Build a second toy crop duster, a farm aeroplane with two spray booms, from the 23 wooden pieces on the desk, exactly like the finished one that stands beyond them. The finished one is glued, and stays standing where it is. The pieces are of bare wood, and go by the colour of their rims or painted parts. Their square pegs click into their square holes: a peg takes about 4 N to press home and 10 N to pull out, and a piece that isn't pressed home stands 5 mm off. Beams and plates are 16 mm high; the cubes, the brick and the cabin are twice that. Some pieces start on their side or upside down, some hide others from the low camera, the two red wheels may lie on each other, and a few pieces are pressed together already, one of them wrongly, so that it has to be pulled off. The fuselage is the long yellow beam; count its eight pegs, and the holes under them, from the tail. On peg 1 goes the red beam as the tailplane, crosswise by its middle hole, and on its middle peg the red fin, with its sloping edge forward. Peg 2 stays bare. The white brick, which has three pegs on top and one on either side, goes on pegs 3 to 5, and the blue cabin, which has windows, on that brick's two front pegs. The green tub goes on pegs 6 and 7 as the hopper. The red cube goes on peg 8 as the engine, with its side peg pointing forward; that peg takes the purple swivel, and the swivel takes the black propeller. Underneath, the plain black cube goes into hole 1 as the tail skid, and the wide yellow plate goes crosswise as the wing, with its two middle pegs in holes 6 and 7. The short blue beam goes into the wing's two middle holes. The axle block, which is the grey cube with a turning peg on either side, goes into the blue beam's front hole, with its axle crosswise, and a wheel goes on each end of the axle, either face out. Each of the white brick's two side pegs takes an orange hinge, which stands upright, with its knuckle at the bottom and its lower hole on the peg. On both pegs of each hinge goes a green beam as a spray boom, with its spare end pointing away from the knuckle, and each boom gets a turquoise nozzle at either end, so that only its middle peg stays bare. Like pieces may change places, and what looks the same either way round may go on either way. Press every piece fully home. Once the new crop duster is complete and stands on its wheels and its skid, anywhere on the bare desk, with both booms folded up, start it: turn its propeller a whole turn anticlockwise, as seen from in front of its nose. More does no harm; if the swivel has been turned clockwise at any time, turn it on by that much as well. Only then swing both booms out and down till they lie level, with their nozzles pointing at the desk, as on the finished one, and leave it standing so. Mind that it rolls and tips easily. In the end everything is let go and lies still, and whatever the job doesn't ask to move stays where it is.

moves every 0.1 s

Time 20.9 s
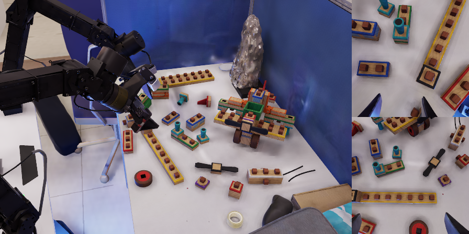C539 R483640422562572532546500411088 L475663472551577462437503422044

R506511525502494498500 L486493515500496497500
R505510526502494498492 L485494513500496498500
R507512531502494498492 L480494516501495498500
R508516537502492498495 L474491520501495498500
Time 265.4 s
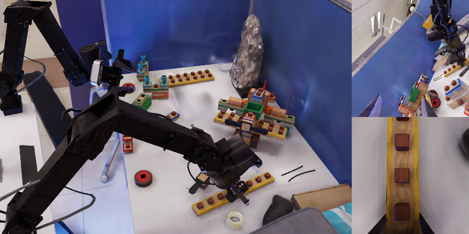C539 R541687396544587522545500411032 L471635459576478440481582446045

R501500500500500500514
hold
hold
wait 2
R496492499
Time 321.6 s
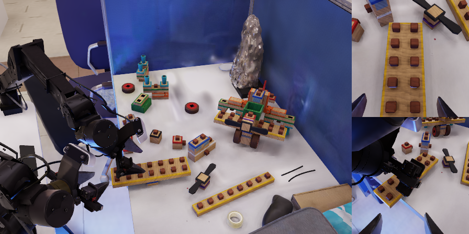C539 R455653381554543573580500440045 L475672411569571514519501402076

R516491501496503505500 L489494526499499499500
R523487499494505506500 L487486534498498498500
R517492498496505505500 L495482519497499497500
R519497498495506506500 L494485518498500498500
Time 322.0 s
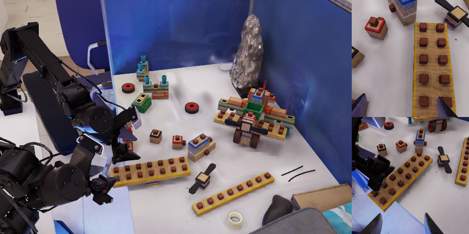C539 R461650382553551568578502438045 L471669422569571516522500403076

R524500499494507508500 L488490525499500499500
R531499499492508508500 L486488533
R522499498494506505500 L493487520497500498500
R526498498493507506500 L498492505497501498500
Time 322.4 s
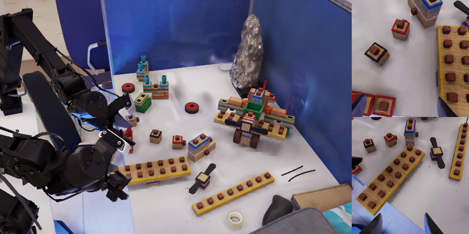C539 R469650382551561560574505433045 L467666433570570517525499403076

R533497499491508509500 L500497497
R529497499492508507500 L499498496
R530499498492508507500 L499497496
R534500499491508510500 L499497496
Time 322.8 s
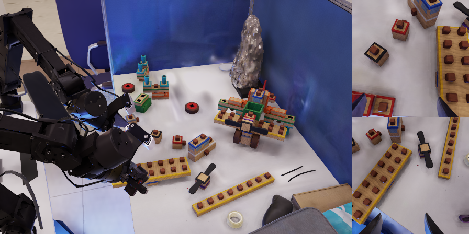C539 R481650382547573550568506427045 L467667432570570517524499403076

R528500498492507508500 L500497496
R527503498492508508500 L500498497
R531506499491509510500 L500498498
R526505499492507508500 L500498498
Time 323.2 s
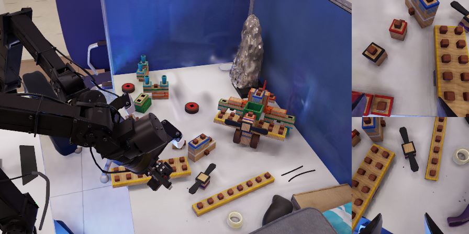C539 R492651383542583538561505421045 L467666432570570515523498403076

R526506498491507509500
R530506498490508511500
R525506498492507509500
R524505497491508509500
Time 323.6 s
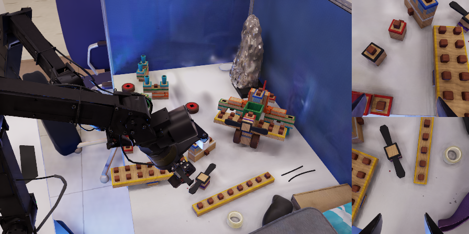C539 R503653383534590526554504416045 L467666431570570515523498403076

R530504498490508511500
R524504498492507509500
R514517497493506507500
R512525497494505506500
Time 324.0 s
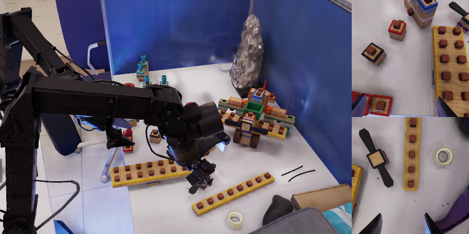C539 R511656383526595517549502413045 L467666431570570515523498403076

R513528498495504505500
R509523498497503502500
R505517498
R503515498
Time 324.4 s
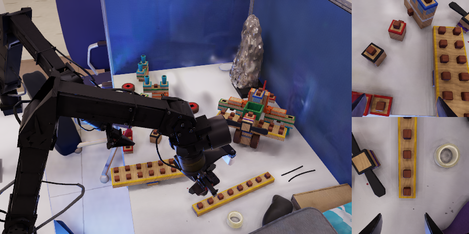C539 R514666383522597513546501411045 L467666431570570515523498403076

R502514498
R502511498
R502509498
R502508498
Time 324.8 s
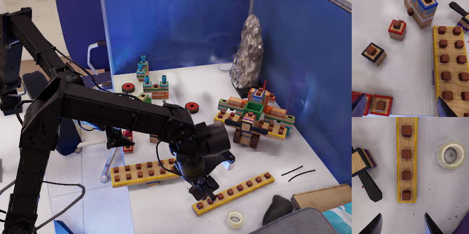C539 R514670383522597513546501411045 L467666431570570515523498403076

R501508498
R501508498
R501508498
R501505498
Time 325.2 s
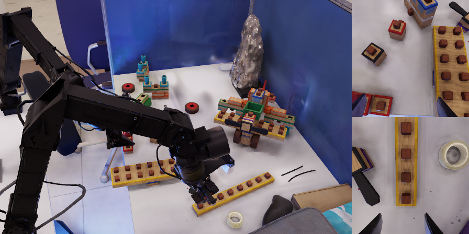C539 R514673383522597513546501411045 L467666431570570515523498403076

R501502498
R501500498
hold
hold
hold
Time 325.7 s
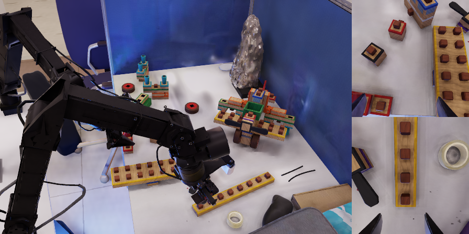C539 R514674383522597512546501411045 L467666431570570515523498403076

hold
hold
hold
hold
R501510501
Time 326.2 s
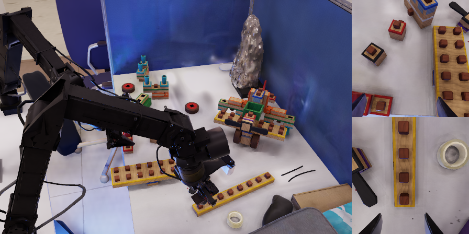C539 R514674382523597512545500411045 L467666431570570515523498403076

R502519501
R502521501
R502518501
R503514501
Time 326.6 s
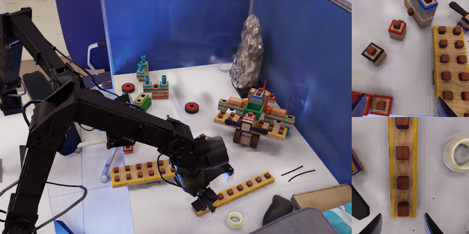C539 R514680382522597511545500411045 L467666431570570515523498403076

R502512501
R502510501
R502509501
R501509500
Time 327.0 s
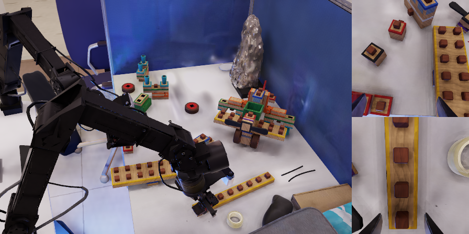C539 R515685383523597512545500411045 L467666431570570515523498403076

R501509500
R501509500
R501506500
R500503500
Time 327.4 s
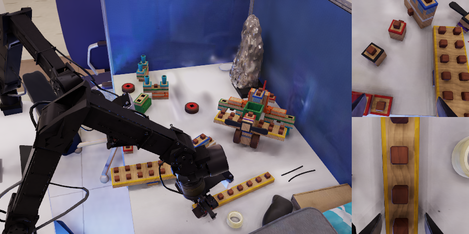C539 R515687383523597512545500411045 L467666431570570515523498403076

hold
R500501500500500500460
R500501500500500500460
R500501500500500500468
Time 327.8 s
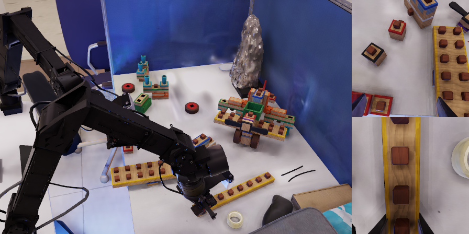C539 R515687383523597512545500411031 L467666431570570515523498403076

R500501500500500500470
R500501500500500500470
R500501500500500500470
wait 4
R500488500 L492497513500499499500
R499475500 L484494525500498498500
R498471500 L485491526500498497500
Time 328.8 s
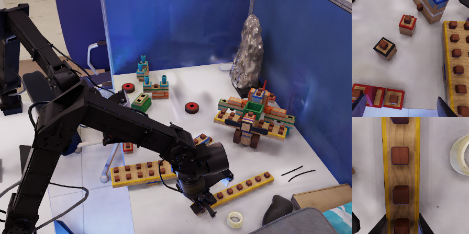C539 R515684383522597511545500411031 L463666437569570516524498403076

R489468501500498499490 L487487525499498495500
R478469501 L484489528499498495500
R475472501500497500490 L485490528500498496500
R472476501500496500490 L487489526500498495500
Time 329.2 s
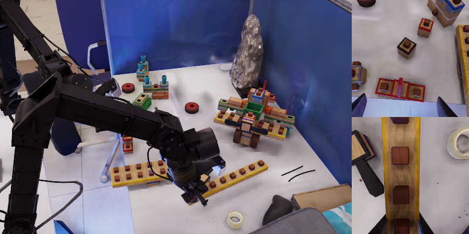C539 R509675383523597512547500412031 L458663446571568516526496403076

R467480502500495500490 L487491525500498496500
R463480503500494501490 L486491527500498496500
R475485502501495500490 L491492519500498496500
R475486505501494500490 L490492518501498496500
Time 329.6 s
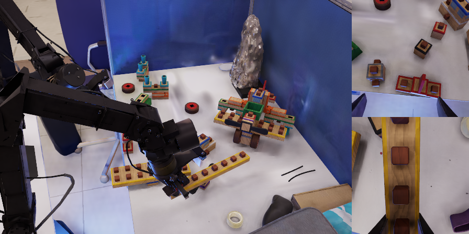C539 R497669384521597513552500414031 L452660455574565517527494404076

R470486510501491500490 L488493522501498497500
R464482514501489500490 L485492528501498496500
R475486510501492500490 L491493519500498497500
R479490517501490500490 L497495508
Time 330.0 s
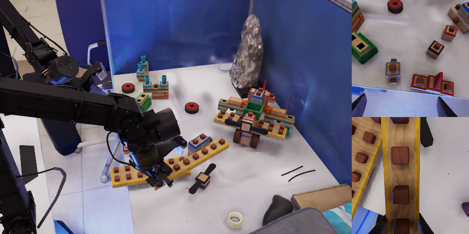C539 R487665388520597515561500420031 L448658462575564518529493405076

R479491525500486500490 L500498502
R479491527500485500490 L500499502
R485492529501485500490 L500499502
R489493533501484500490 L500499502
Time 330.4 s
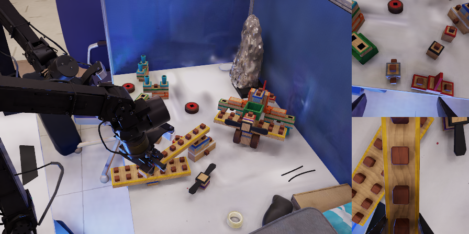C539 R481663398517597518574499433031 L448658462575563518529493405076

R492494534501485500490
R496496535501486501490
R501497537501487501490
R502498540501486500490
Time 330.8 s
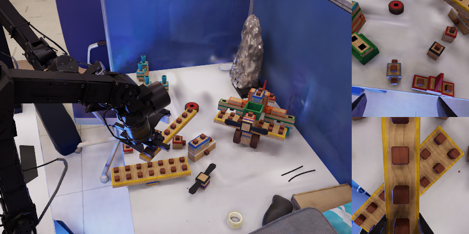C539 R480664411514597520584499446031 L448658462575563519529493405076

R500497526501490500490
R504497525501492500490
R510497530501492500490
R512499538501491500490
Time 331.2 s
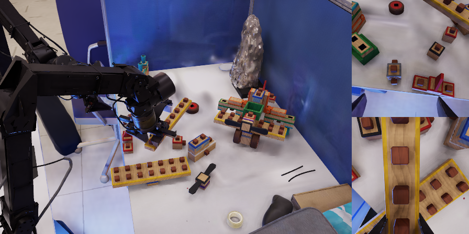C539 R484664423512597522590499456031 L448658462575563519529493405076

R507498526501493501490
R509498524501495501490
R512498528501495501490
R515499533501494500490
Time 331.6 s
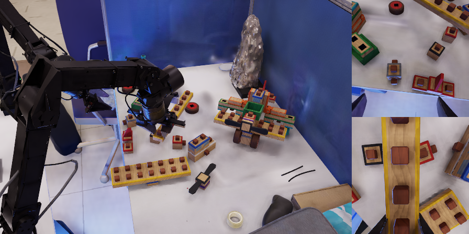C539 R489666433510597523592499461031 L448658462575563519529493405076

R509498524501495501490
R507497519501496501490
R507497517501497501490
R507497518501497500490
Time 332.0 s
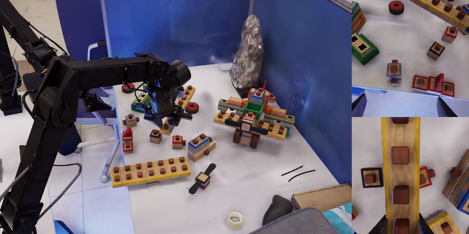C539 R493667441510597523593499464031 L448658462575563519529493405076

R504497514501497501490
R503496511501497501490
R502496509
R501496509
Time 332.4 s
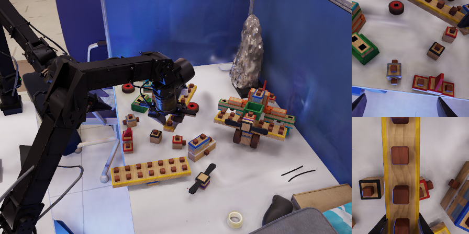C539 R496667444509597523594499466031 L448658462575563519529493405076

R501495509
R501495508501498501490
R501496507
R500496505
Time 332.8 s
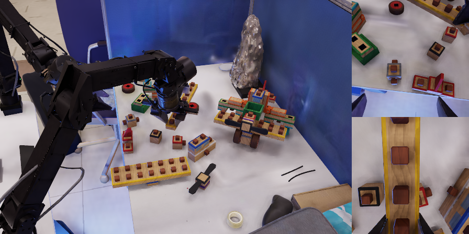C539 R497668447509597523594499467031 L448658462575563519529493405076

R498495504
R497494502
R497494502
R497494502
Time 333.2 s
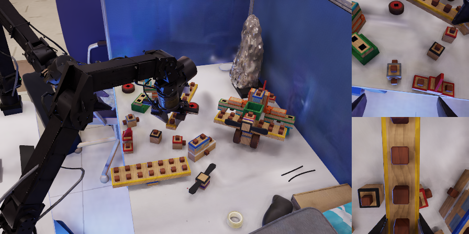C539 R497668447509597523594500467031 L448658462575563519529493405076

R497494502
R498496501
R499497501
R500497500
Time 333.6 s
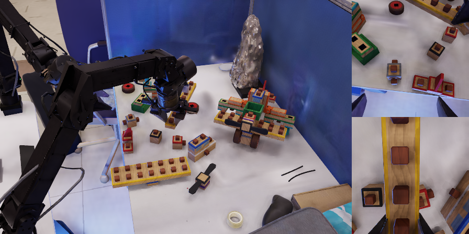C539 R496667448508597524595501468031 L448658462575563519529493405076

R500497500
R500498500
R500498500
hold
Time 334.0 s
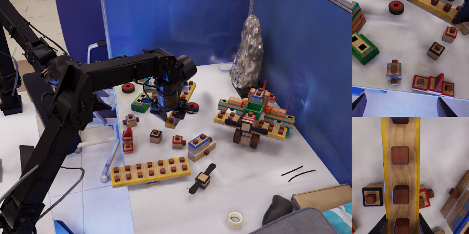C539 R496667448508597524595501468031 L448658462575563519529493405076

hold
hold
hold
R492505503
R483510506
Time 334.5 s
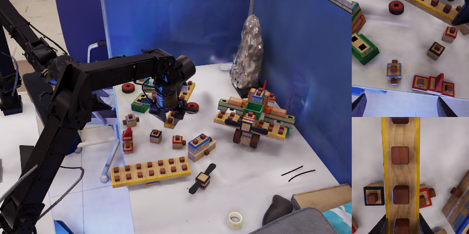C539 R494668448507597524595501468031 L448658462575563519529493405076

R479513509
R482512509
R490508505500501498490
R494507503
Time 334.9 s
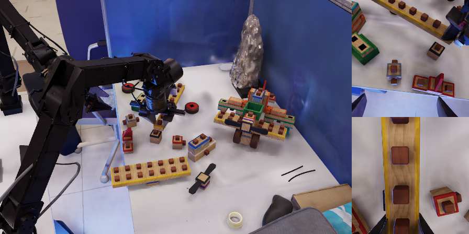C539 R487672450506597524595501470031 L448658462575563519529493405076

R494506503
R494506503
R495505503
R496505503
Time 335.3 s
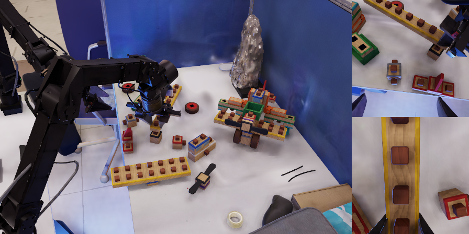C539 R484673451507597524595501470031 L448658462575563519529493405076

R498504502
R499505501
R501507500
R501505500
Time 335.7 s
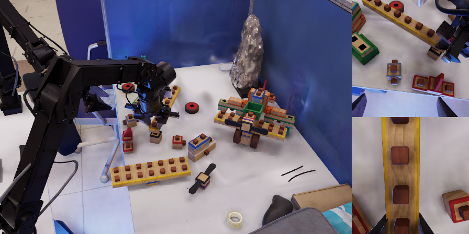C539 R483675452507597524595501470031 L448658462575563519529493405076

R502503500
R502502500
R502502500
R502502500
R502502499
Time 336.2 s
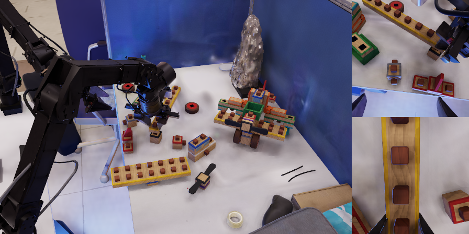C539 R484675452508597524595500469031 L448658462575563519529493405076

R501502500
hold
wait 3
R500502500
R500502500
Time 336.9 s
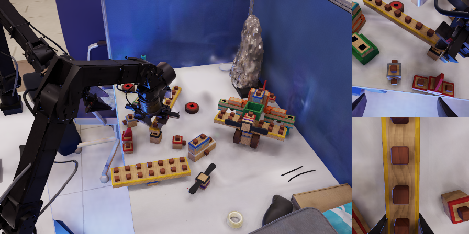C539 R484675452508597524595500469031 L448658462575563519529493405076

R500503500
R499504499
R499504499
R500503500
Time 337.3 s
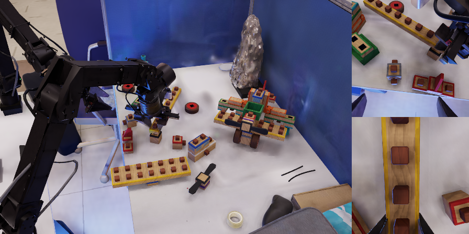C539 R484676452508597524595500469031 L448658462575563519529493405076

R500502500
R500503500
R500504500
R500505500
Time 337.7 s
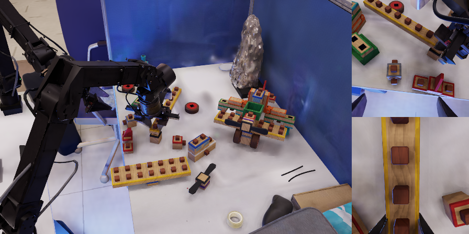C539 R484677452508597524595499469031 L448658462575563519529493405076

R499508498
R498510498499500501490
R498510496498500502490
R497510495497500502490
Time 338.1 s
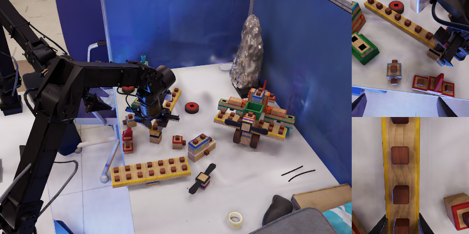C539 R484678452509597524595499469031 L448658462575563519529493405076

R496511495497500503490
R496511494497500503490
R496510493497500503490
R495511493496500503490
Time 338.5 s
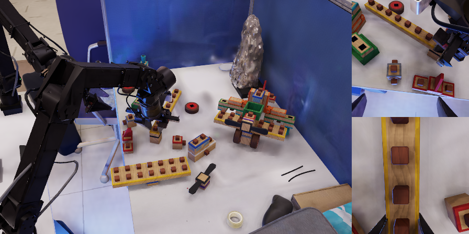C539 R484679452508597524595500469031 L448658462575563519529493405076

R496510494496500502490
R496509494496500502490
R497506496498500502490
R498503498499499501490
R499501499
R500499500500500500490
R499500499
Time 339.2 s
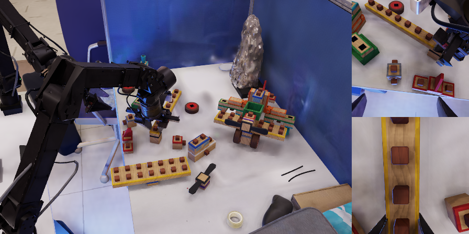C539 R484679452508597524595500469031 L448658462575563519529493405076

hold
hold
hold
hold
R500485499
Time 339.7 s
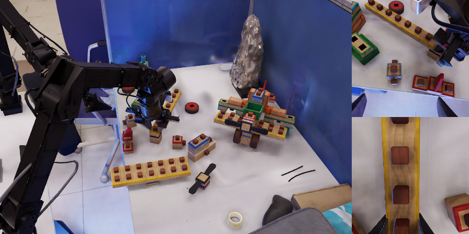C539 R484679452508597524595500469031 L448658462575563519529493405076

R500470499
R500466491496493500490
R501470482493487501490
R500487474490482502490
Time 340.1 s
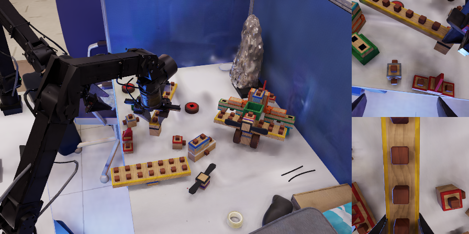C539 R484669450506597522597499475031 L448658462575563519529493405076

R501500471489481502490
R499505481492487502490
R499510491495493501490
R499512497498496501490
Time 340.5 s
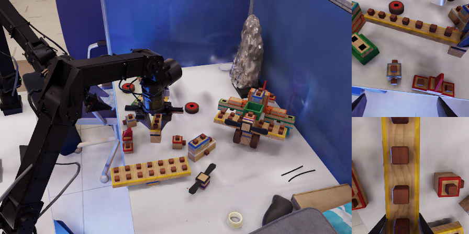C539 R484670443501599513600500491031 L448658462575563519529493405076

R500515498499497501490
R500514498
R501510499
R501508499500499500490
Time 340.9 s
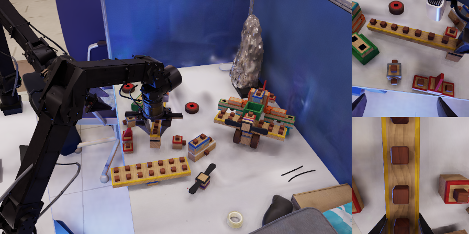C539 R484675442501599512600500493031 L448658462575563519529493405076

R501508500
R501508500
R501509499
R500506499
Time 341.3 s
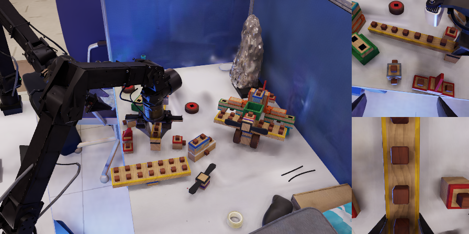C539 R484677442501599512600500493031 L448658462575563519529493405076

R500503499
hold
hold
hold
R501501499
